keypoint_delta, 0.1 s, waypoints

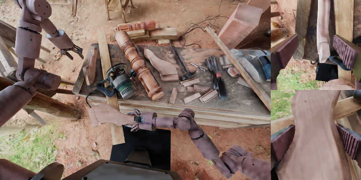R -92 685 93, -79 59 14, 17 0 99, 64. L -403 537 457, -1 100 7, 100 0 5, 61. Camera 740, -6 92 39, 100 7 0

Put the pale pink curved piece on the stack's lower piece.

R511480500507500543494499462 L499500501507498500498500499
